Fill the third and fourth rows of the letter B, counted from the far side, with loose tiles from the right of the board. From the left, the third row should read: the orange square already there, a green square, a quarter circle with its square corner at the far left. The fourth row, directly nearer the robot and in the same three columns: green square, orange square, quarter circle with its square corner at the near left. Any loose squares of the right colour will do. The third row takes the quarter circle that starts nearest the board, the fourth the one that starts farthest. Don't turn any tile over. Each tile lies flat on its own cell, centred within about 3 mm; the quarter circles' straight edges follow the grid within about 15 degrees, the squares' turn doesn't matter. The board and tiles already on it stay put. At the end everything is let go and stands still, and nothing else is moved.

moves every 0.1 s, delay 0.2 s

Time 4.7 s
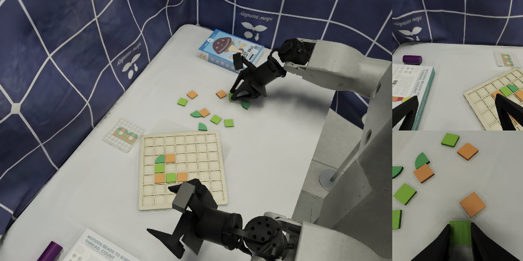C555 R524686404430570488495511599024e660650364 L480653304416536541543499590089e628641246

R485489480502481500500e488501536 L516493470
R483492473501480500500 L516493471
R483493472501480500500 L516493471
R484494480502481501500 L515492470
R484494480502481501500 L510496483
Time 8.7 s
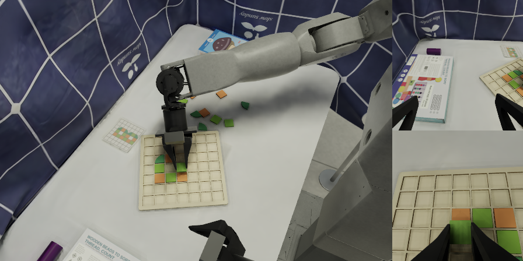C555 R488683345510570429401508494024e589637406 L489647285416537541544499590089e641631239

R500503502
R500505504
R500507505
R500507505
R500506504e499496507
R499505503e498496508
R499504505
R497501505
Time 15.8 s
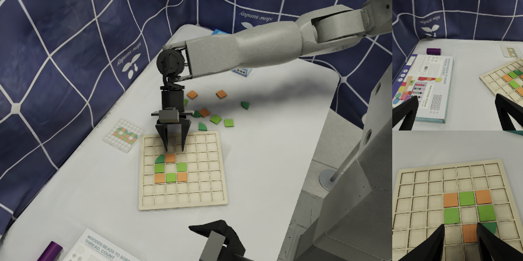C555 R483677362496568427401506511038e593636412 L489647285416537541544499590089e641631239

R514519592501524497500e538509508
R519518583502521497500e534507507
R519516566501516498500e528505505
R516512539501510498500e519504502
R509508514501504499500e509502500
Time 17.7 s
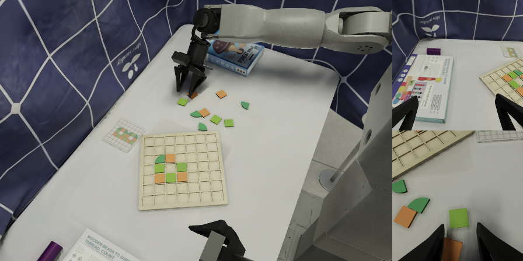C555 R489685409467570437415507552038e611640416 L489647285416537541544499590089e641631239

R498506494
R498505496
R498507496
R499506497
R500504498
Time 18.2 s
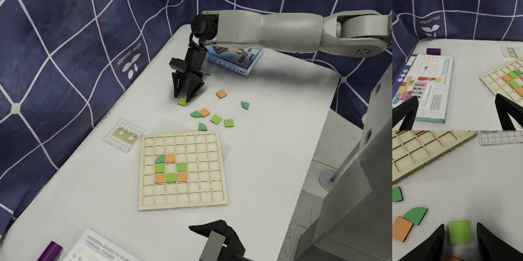C555 R487687406467570436415507552038e610641414 L489647285416537541544499590089e641631239

R500503498
R500503499
R500502500
hold
hold
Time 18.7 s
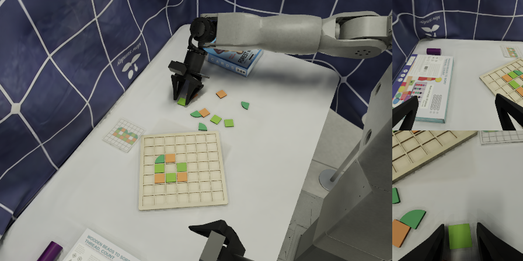C555 R487688405467570436415508552038e610641413 L489647285416537541544499590089e641631239

hold
R501502500e499500500
R500502499e499500499
R500503499e499500499
R500502499e499500499
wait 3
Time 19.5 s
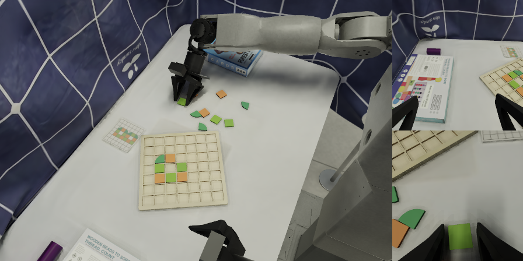C555 R487689405468570436415508552038e609641413 L489647285416537541544499590089e641631239

hold
R500500500500500500480
R500500500500500500480
R500500500500500500489
R500500500500500500494
R500500500500500500494
R500500500500500500494
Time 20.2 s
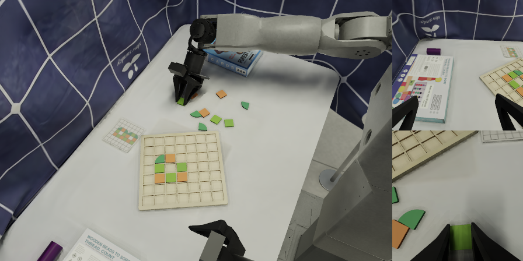C555 R487689405468570436415508552024e609641413 L489647285416537541544499590089e641631239

R500500500500500500504
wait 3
R500493500
R500486500
R500480501
R500478501
R501486504
R500493504
R501498502
R501499502
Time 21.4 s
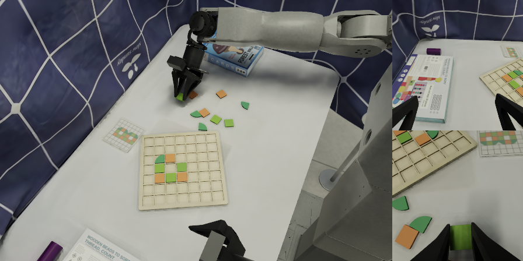C555 R486682404467570437415507552024e610641414 L489647285416537541544499590089e641631239

R501499502
R501499502
hold
hold
hold
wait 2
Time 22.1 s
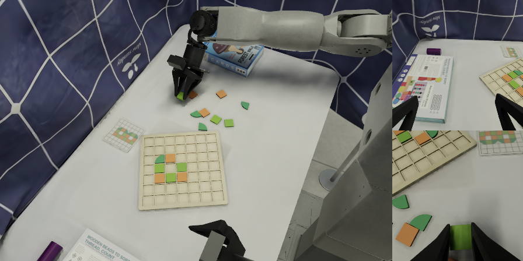C555 R487682404467570437415507552024e610641415 L489647285416537541544499590089e641631239

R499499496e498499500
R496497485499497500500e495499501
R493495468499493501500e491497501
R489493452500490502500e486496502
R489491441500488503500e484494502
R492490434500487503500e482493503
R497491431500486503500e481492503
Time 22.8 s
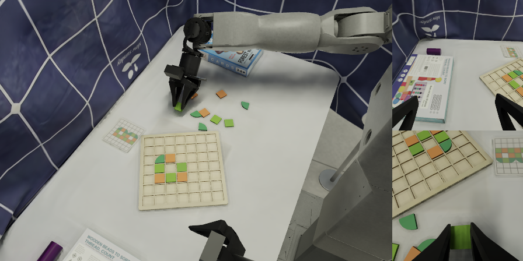C555 R485681387475569432409508541017e606639416 L489647285416537541544499590089e641631239

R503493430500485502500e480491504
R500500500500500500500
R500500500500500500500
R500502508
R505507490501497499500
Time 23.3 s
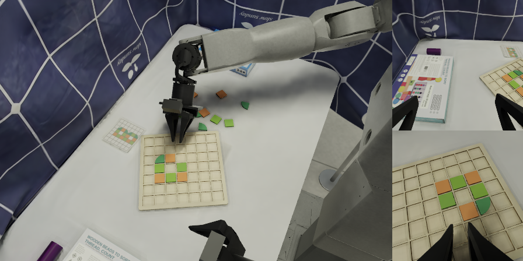C555 R483678369481568429405505529017e600637417 L489647285416537541544499590089e641631239

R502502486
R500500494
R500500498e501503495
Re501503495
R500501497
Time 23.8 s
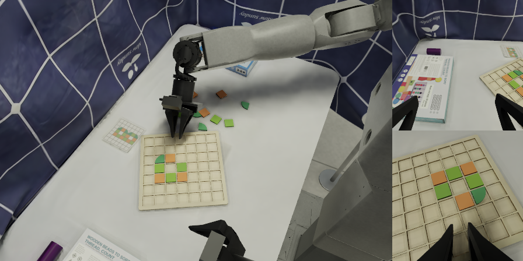C555 R485679367484569429404506527017e601636418 L489647285416537541544499590089e641631239

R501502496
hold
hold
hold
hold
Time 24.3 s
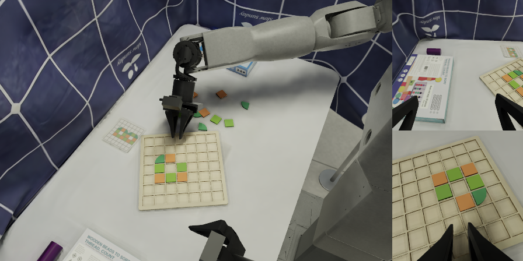C555 R485679366485568429404506527017e601637417 L489647285416537541544499590089e641631239

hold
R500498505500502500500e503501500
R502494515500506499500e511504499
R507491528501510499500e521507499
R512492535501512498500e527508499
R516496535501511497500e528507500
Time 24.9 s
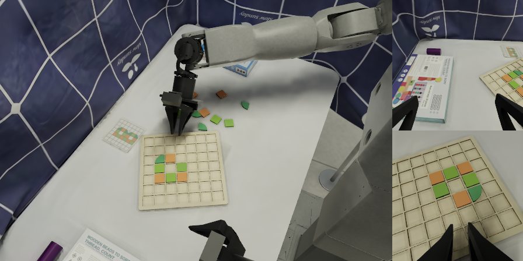C555 R484676371479568430406505534017e604638417 L489647285416537541544499590089e641631239

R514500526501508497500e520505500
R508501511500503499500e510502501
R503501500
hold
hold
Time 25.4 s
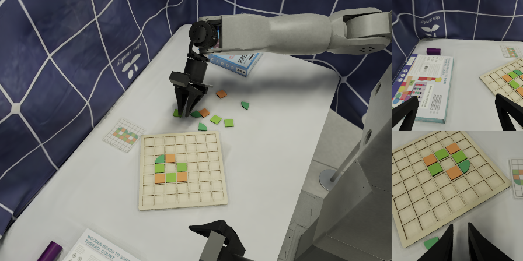C555 R490676382473570434411508545017e612641416 L489647285416537541544499590089e641631239

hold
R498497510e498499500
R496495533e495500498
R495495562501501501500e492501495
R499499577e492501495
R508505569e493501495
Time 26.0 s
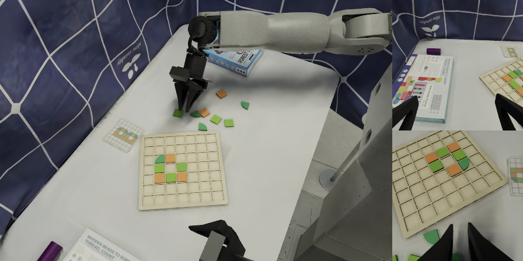C555 R489674389474569433410507543017e611641415 L489647285416537541544499590089e641631239

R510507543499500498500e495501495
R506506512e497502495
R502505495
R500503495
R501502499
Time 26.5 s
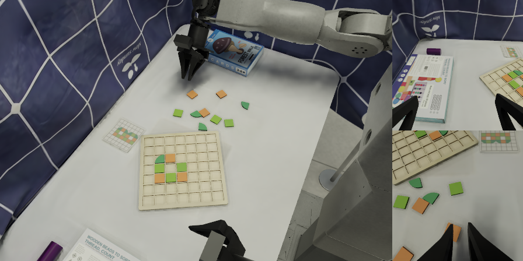C555 R491674414473570434411507544017e608641414 L489647285416537541544499590089e641631239

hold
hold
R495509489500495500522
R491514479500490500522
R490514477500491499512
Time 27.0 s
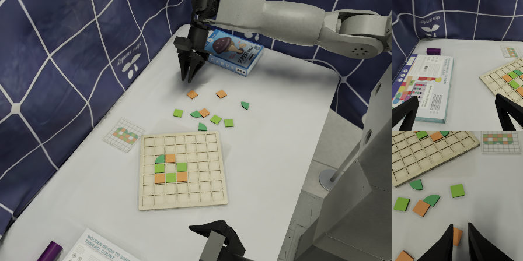C555 R491676413474570433410507542026e607640414 L489647285416537541544499590089e641631239

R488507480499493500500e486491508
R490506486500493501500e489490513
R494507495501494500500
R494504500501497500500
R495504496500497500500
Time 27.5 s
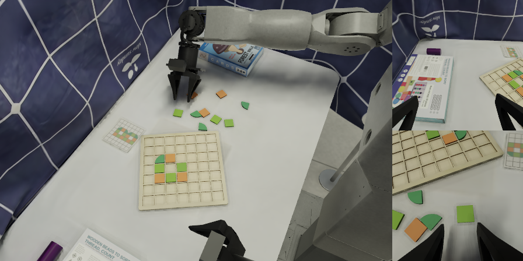C555 R487682401485570430404508528038e601638414 L489647285416537541544499590089e641631239

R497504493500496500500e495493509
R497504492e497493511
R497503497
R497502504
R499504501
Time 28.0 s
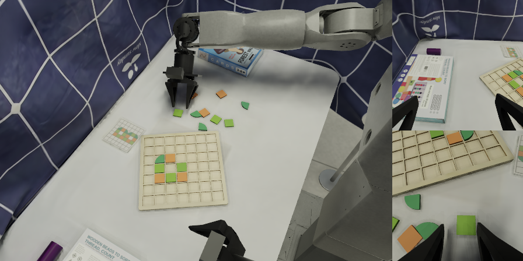C555 R486685397489570429403508523038e598637416 L489647285416537541544499590089e641631239

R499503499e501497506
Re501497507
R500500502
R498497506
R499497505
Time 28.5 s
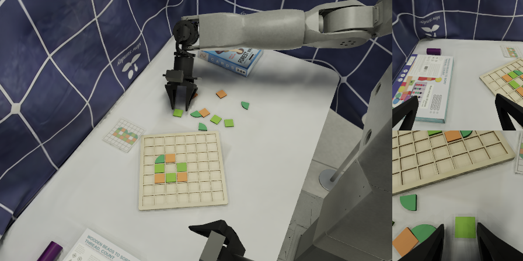C555 R486687396489570429403508523038e598636417 L489647285416537541544499590089e641631239

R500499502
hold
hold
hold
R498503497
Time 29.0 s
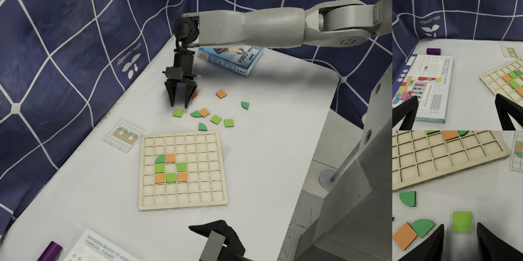C555 R486686398488570430403508524038e598636418 L489647285416537541544499590089e641631239

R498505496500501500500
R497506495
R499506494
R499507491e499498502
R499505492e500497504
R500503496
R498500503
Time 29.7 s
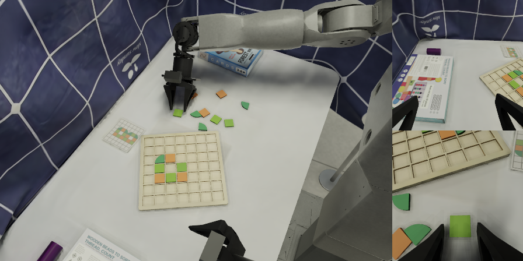C555 R485689394489570429403508524038e598636418 L489647285416537541544499590089e641631239

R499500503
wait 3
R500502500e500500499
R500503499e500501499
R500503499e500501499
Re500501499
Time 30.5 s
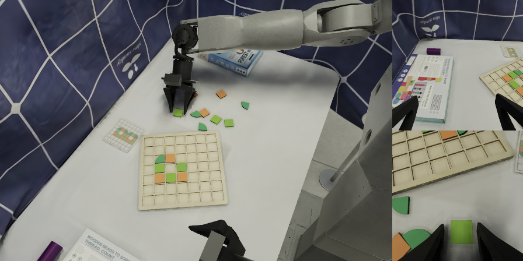C555 R485689395488570430403508524038e598635418 L489647285416537541544499590089e641631239

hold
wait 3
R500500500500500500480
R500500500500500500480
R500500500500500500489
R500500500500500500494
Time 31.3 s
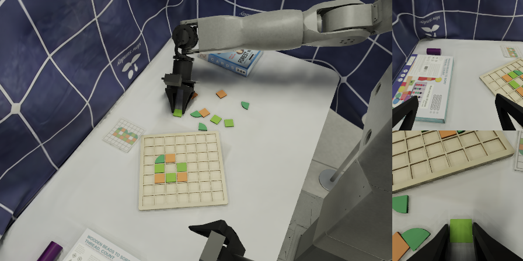C555 R485689395488570430403508525024e598635418 L489647285416537541544499590089e641631239

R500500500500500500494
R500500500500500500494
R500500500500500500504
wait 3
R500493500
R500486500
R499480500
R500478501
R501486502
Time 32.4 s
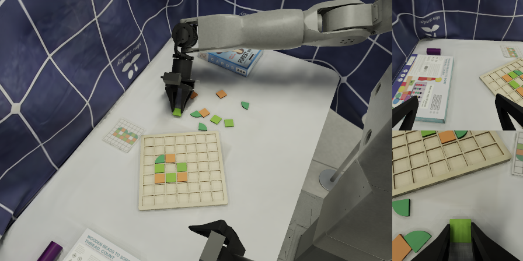C555 R485686394488570430403508525024e598635419 L489647285416537541544499590089e641631239

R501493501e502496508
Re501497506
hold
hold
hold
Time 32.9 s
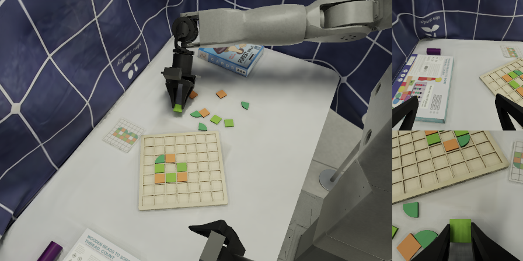C555 R485683394488570430403508524024e599634421 L489647285416537541544499590089e641631239

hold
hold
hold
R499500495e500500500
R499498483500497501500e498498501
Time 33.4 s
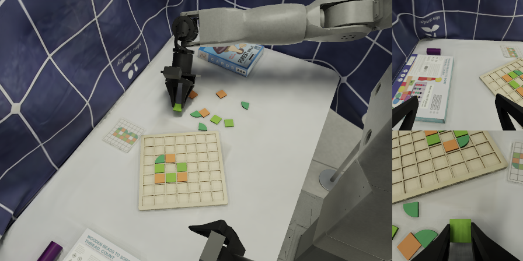C555 R485682395488570430403508525024e599634421 L489647285416537541544499590089e641631239

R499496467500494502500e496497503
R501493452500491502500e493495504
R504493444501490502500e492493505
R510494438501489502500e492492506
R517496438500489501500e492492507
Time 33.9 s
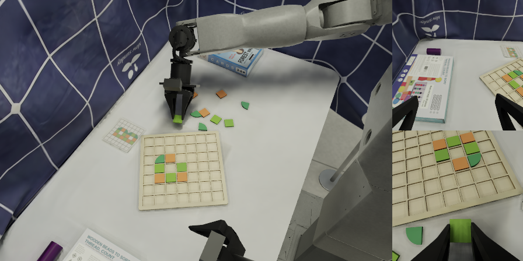C555 R486681377494570429401506514024e597632423 L489647285416537541544499590089e641631239

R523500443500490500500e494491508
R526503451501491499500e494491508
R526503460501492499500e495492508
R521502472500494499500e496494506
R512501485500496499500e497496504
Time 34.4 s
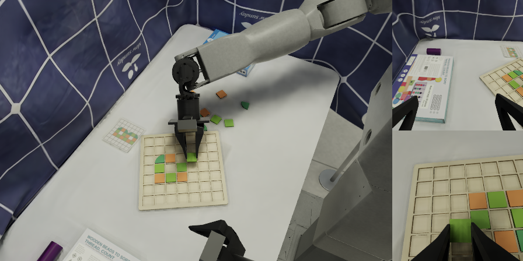C555 R498682348507570429400507497024e594629425 L489647285416537541544499590089e641631239

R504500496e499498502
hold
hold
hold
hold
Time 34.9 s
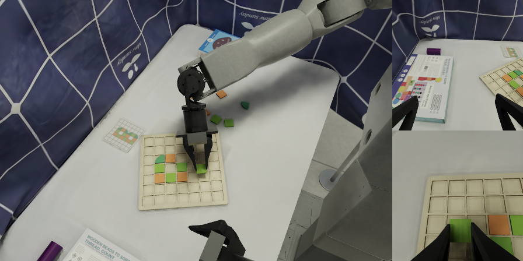C555 R501682344511570429401508493024e593628426 L489647285416537541544499590089e641631239

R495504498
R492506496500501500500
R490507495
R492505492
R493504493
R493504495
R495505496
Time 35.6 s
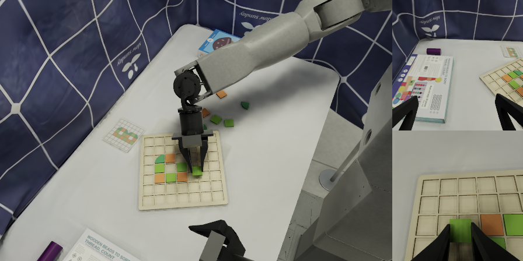C555 R498685343510570429401509495024e591628424 L489647285416537541544499590089e641631239

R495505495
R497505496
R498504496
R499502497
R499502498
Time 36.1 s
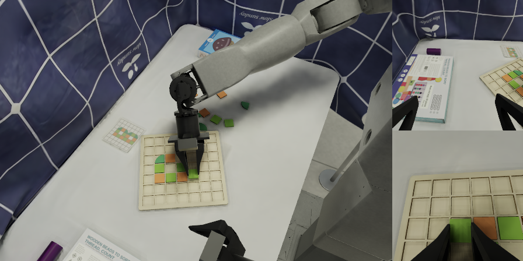C555 R496686342510569429401509495024e589629422 L489647285416537541544499590089e641631239

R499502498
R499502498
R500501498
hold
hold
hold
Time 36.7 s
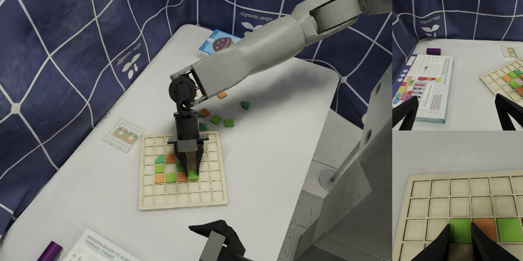C555 R496687342510570429401509495024e589629422 L489647285416537541544499590089e641631239

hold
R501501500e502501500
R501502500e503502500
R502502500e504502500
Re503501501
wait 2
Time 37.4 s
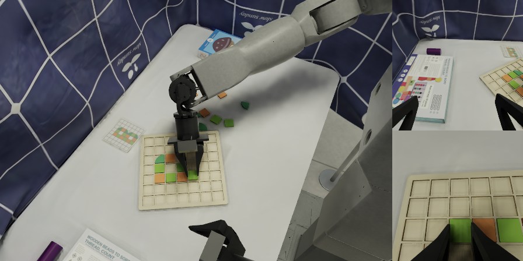C555 R496687341510570429401508495024e589629422 L489647285416537541544499590089e641631239

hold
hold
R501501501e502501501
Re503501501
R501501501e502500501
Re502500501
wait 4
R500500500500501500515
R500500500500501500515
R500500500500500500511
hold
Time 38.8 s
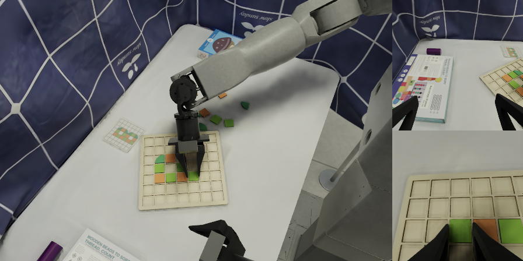C555 R496687341510570429400508495036e589629421 L489647285416537541544499590089e641631239

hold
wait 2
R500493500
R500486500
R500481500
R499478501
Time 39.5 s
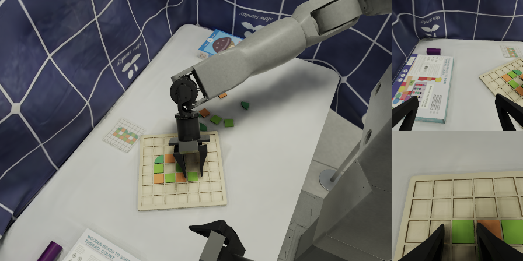C555 R496686341509570429400508495038e589629422 L489647285416537541544499590089e641631239

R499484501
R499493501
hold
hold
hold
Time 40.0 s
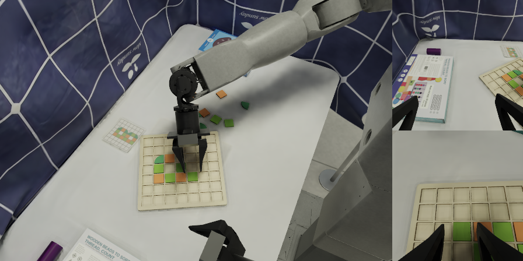C555 R496680341509570429400507495038e589628424 L489647285416537541544499590089e641631239

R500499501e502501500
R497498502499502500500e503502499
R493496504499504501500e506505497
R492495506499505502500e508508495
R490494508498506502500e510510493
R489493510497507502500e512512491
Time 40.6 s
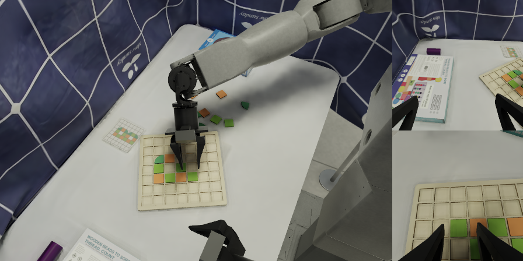C555 R493678344505569428400506499038e591629423 L489647285416537541544499590089e641631239

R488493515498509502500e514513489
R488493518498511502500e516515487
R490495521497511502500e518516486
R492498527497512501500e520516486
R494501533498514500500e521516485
